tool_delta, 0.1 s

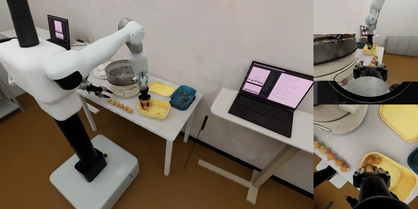R -92 884 934, 0 100 0, 98 0 18, 36. L -373 821 1006, 93 31 -18, -19 1 -98, 57. Camera 913, 0 68 74, 100 0 0

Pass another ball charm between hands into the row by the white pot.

R500501499500500500488 L516514520503500498501
